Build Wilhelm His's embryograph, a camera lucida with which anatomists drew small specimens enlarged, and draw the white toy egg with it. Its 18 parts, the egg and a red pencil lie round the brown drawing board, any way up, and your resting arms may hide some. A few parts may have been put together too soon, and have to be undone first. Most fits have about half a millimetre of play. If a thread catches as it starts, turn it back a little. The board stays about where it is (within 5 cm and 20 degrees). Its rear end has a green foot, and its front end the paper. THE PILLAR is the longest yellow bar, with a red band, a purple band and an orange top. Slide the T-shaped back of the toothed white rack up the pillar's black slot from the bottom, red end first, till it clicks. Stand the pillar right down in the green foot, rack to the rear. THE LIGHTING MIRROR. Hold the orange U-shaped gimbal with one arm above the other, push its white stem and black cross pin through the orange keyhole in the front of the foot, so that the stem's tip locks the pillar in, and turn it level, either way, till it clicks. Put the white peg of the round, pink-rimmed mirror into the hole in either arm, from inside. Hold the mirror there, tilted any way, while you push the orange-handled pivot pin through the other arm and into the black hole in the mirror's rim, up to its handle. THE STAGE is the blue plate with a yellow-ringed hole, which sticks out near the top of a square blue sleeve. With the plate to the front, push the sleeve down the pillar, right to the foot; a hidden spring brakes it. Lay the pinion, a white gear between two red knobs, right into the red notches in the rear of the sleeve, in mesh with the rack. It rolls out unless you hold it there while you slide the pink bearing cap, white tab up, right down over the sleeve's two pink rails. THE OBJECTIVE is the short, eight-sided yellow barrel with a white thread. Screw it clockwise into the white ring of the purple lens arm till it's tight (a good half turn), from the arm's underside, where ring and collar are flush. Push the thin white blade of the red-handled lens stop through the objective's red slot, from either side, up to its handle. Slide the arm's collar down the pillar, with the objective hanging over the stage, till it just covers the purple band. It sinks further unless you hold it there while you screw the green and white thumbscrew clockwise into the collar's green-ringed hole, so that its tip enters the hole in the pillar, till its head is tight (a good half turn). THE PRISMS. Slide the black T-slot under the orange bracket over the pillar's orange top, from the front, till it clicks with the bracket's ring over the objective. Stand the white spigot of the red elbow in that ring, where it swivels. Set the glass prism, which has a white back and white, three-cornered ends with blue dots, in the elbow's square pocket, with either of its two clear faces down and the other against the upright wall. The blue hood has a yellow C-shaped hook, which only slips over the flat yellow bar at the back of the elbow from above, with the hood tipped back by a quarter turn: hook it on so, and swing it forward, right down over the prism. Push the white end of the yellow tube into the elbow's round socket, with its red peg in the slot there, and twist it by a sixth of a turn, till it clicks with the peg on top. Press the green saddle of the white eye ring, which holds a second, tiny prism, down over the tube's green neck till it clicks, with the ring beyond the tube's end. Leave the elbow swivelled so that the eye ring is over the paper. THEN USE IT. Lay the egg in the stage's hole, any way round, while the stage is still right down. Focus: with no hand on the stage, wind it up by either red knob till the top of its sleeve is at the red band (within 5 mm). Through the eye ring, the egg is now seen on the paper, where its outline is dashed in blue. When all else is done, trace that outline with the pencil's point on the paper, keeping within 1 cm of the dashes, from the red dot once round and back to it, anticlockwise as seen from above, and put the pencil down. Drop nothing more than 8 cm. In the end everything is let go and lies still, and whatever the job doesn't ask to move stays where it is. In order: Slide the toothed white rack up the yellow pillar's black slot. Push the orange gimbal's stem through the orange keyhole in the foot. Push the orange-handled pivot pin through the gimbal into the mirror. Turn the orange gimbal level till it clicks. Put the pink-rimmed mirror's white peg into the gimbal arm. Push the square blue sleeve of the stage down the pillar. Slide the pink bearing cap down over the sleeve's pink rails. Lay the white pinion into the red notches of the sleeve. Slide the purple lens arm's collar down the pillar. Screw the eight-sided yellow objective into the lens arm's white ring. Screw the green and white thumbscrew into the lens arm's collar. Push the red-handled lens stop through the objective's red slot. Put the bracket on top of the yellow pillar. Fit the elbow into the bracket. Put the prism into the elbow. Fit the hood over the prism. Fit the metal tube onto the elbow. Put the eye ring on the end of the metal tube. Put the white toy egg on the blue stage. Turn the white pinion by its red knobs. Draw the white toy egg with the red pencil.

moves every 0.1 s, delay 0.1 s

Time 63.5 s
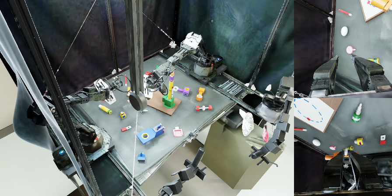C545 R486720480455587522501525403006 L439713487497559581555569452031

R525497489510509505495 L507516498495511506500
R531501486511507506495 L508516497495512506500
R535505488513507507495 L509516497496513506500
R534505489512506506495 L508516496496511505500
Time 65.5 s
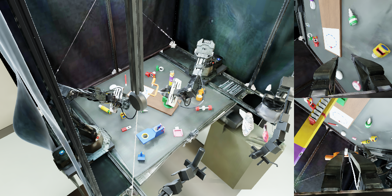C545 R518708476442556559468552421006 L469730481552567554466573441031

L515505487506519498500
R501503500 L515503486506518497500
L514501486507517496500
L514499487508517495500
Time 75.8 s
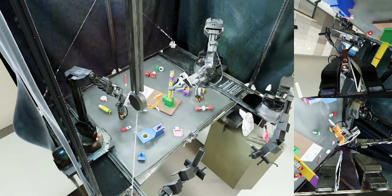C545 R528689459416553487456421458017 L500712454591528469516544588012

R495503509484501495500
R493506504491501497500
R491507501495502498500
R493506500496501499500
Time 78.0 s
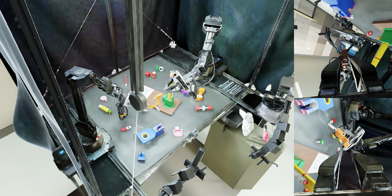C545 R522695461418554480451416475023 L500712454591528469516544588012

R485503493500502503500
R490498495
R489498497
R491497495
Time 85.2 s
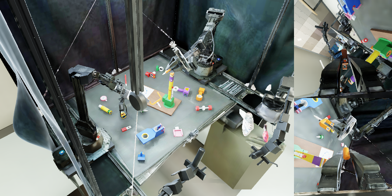C545 R526677485422553468442419507014 L503711461589529465505570571012

R500505535485503498490 L502500517487496506490
R497510536483503498490 L502500518485496507490
R495511530486503498490 L501501515488496505490
R491520527488502497490 L501501515488497505490
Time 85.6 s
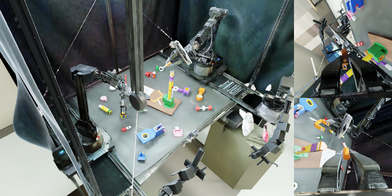C545 R527676498421546460442423526014 L504711466588530463497582557012

R489528525487501496490 L501500516487496506490
R486531525487501496490 L501501516487496506490
R487536522489500494490 L501501515488496506490
R489540518490499493490 L501501515488496506490
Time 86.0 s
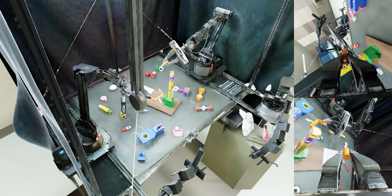C545 R524683507421541453441429539014 L505712470587530461488589543012

R490542517490499491490 L501501515488496506490
R493545517490499489490 L501500516487496506490
R495548517490498487490 L500501517486496507490
R498546516491498487490 L500500516488496507490
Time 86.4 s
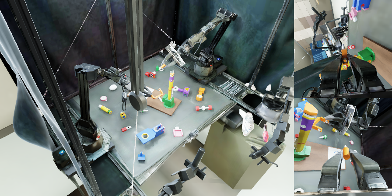C545 R522694514425539446435440546014 L506713474586531460479594528012

R501546515490498485490 L500501517487496508490
R505546515488498483490 L501501518485495509490
R504535512491499486490 L500501514489496506490
R506532512490499486490 L499501516489495506490
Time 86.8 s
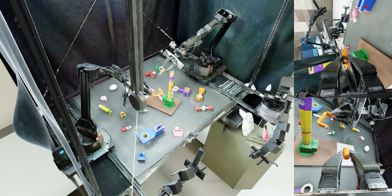C545 R523707519433542439426456551014 L507714479584533458468594510012

R510533511487499484490 L499502518485494508490
R512532513484500482490 L500501521483494510490
R514528513483500481490 L499502521483494511490
R515523511482500482490 L499502520483494511490
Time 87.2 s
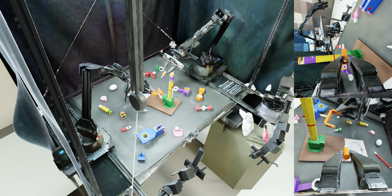C545 R526715523441542431420476554014 L507715484583535456457590489012

R516519511482500483490 L499503520483493511490
R517517509483500483490 L499503520484492511490
R517516507483501483490 L498502520484492511490
R512512503489501488490 L498502520484492512490
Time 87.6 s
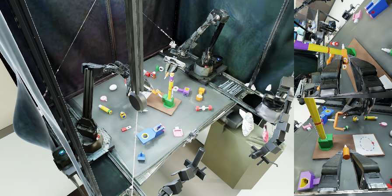C545 R532719526448537423417501556014 L508717490581537455446577466012

R506508502494501493490 L497503520485493512490
R503507501497501495490 L498503520485492511490
R502507501498501495490 L497502520485492511490
R501506501498501496490 L497502519485492512490
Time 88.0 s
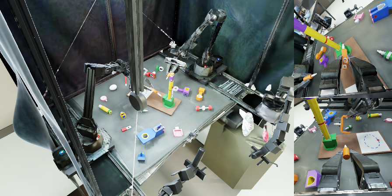C545 R534720526451535420417508555014 L508720495579541453438557446012

R501506501498501497490 L496502520486491512490
R500505502498501497490 L497502519486491512490
R500503501 L496502520486491511490
L497502519487491511490
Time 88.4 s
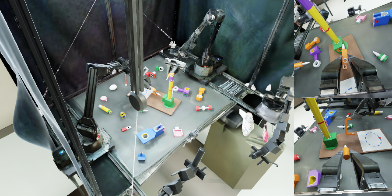C545 R534722526451535420418512556014 L507722500576544452437533430012

L497502519487490512490
L501504516488490512490
L504507514488491511490
L503504510494494507490
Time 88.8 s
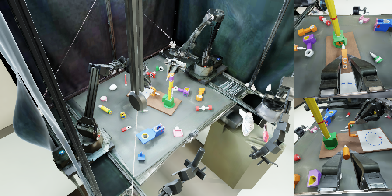C545 R534722526451535420418513556014 L507726505574548452442508419012

L505502505498497503490
L508502502
L509503500501499500490
L509502499
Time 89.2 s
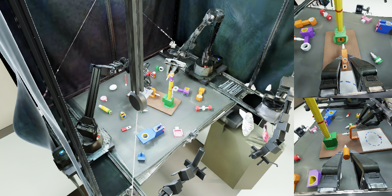C545 R534722526451535420418513556014 L507729506573549453446500416012

L508500499501499499490
L508501498500499499490
L508502498
L506501497
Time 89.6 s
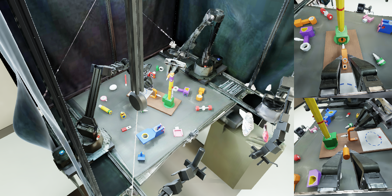C545 R534722526451535420418513556014 L509731506573550453446500416012

L504499498
L503498499
L503497499
L502497499
L502497499
L502497499
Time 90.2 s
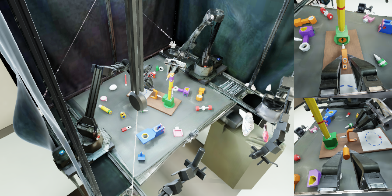C545 R534722526451535420418513556014 L510732506573549453447499415012

L501496500
L501497499
L501498499
L501497499
L501497500
L500498500
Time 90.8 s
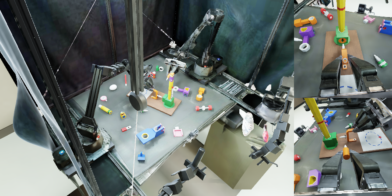C545 R534722526451535420418513556014 L511732505574549453447499415012

L499498501
L499498501
L499498501
hold
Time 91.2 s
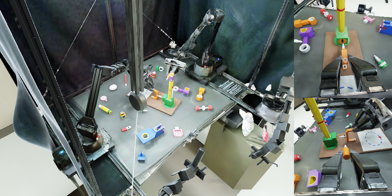C545 R534722526451535420418513556014 L511731505574549453447500415012

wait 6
L503500499
L506500497
L507499497
L509499495
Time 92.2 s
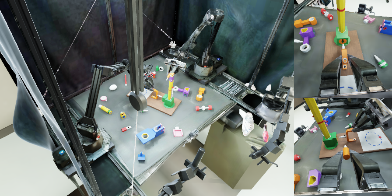C545 R534722526451535420418513556014 L511731505574549454447500415012

L511498493
L511499493
L513499493
L514499492500500501490
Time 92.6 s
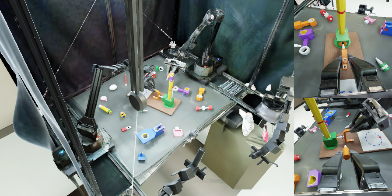C545 R534722526451535420418513556014 L514731504574549454447501415012

L511498493
L510498493
L511499492
L512501492
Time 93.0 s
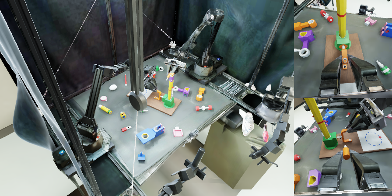C545 R534722526451535420418513556014 L516731502573550454447501415012

L511500492
L509501494
L507501496
L507500495
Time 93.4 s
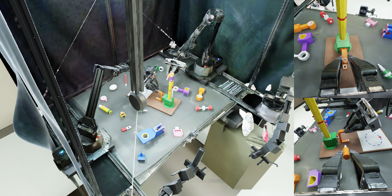C545 R534722526451535420418513556014 L519731501573550454447501415012

L507500495
L506500496
L504500497
L504500497
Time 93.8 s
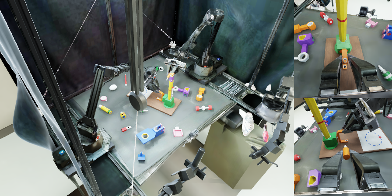C545 R534722526451535420418513556014 L520731500573550454447501416012

L504500497
L504500497
L503500498
L503501498
L503501498
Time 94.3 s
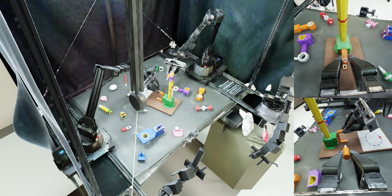C545 R534722526451535420418513556014 L520731500573550454447500415012

hold
hold
hold
L498502501507499496490
L496502502514498492490
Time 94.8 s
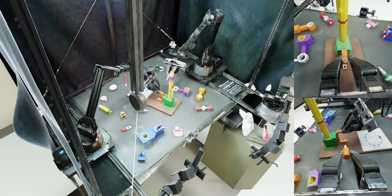C545 R534722526451535420418513556014 L521731499574550454447501415012

L495502500517498490490
L494503499517498490490
L495503499518498490490
L495503498517499490490
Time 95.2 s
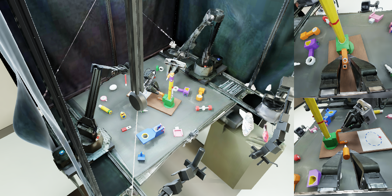C545 R534722526451535420418513556014 L520731498580548464448525418012

L495503498517499490490
L495504498517498489490
L495504498517498489490
L495504497516498489490
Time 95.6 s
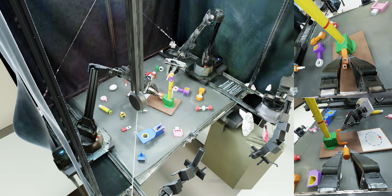C545 R534722526451535420418513556014 L518732496586544474453550427012

L495504497515498490490
L496505497515498490490
L497503498510499493490
L498501499503499497490
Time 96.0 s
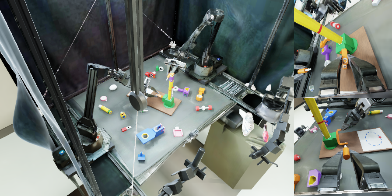C545 R534722526451535420418513556014 L518733495591537482460569440012

hold
hold
L498500501
hold
hold
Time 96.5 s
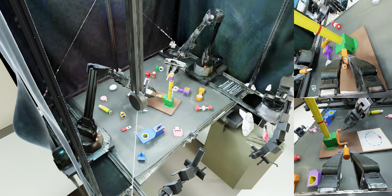C545 R534722526451535420418513556014 L518733495592536483462571441012

hold
hold
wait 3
L499500500500500500514
L499500500499500500509
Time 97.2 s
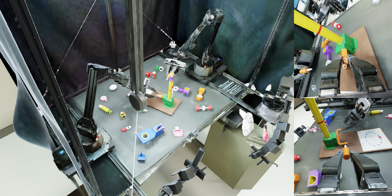C545 R534722526451535420418513556014 L518733495592535483462571440013

L499501500499500500506
L498502500
L497505499
L496508498
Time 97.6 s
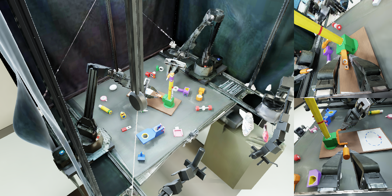C545 R534722526451535420418513556014 L518732494592535483462571440021

L496510496
L497510496
L497512496
L497512496
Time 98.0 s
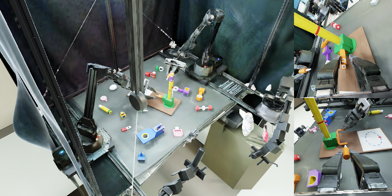C545 R534722526451535420418513556014 L517734494592535483463571441021

L497514496
L497515496
L497514496
L497514497
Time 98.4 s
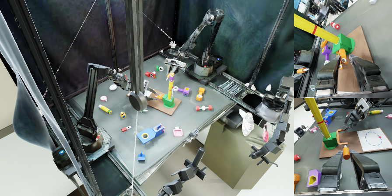C545 R534722526451535420418513556014 L516736493593534484463572441021

L498513498
L498512498
L499510498
L499508499
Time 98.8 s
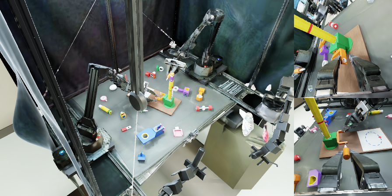C545 R534722526451535420418513556014 L516738492592534483463572441021

L499507499
L499507499
L499506498
L499504499
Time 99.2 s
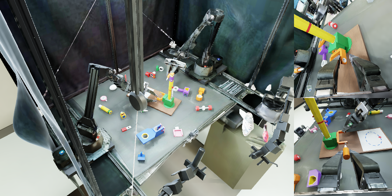C545 R534722526451535420418513556014 L516738492592534483463571440021

L499504499
L499502499
hold
hold
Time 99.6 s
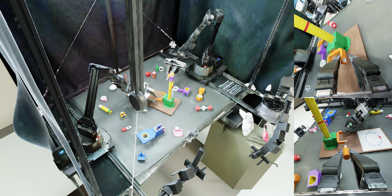C545 R534722526451535420418513556014 L516739492592535483462571440021

hold
L500499500500500500539
L499499500500500500539
L498499501500500499526
L497498503500500499507
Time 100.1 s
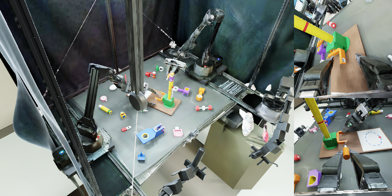C545 R534722526451535420418513556014 L515740492592535483462570440056

L484494506500499500500
L473491508501499501500
L473489507504494507500
L480488502507490513500
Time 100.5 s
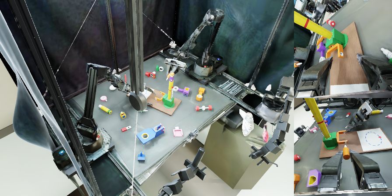C545 R534722526451535420418513556014 L509739494592537485462570440060

L491491495509489517500
L497494491509488517500
L496495493509487516500
L493494497510486515500
